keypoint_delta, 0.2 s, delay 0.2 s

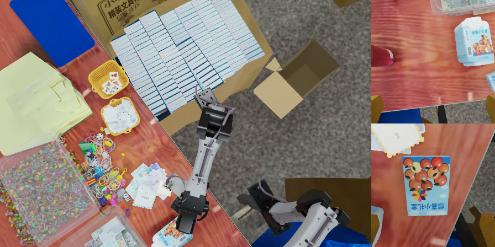R 12 1165 -45, -6 99 8, 61 -3 79, 94. L 117 944 -272, -40 89 -23, -50 0 87, 94. Camera 1262, 0 98 19, 100 0 0

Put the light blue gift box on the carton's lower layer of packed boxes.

R497517499499499500499499500
